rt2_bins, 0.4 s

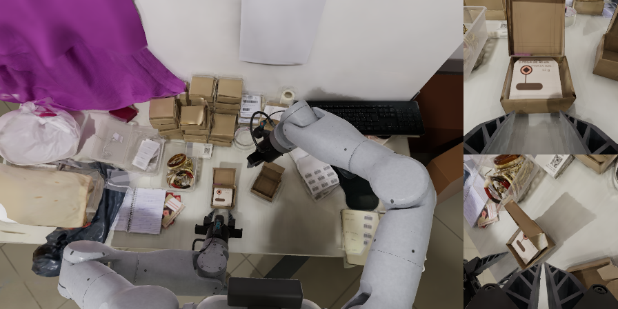R 443 6 140, -18 49 -85, 57 -65 -49, 2. L 315 88 32, 79 -4 -61, -5 -100 0, 43. Camera 48 53 1190, 38 1 -93, 4 -100 1

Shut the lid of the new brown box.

0 148 163 108 136 134 138 251 132 128 126 128 128 128 126
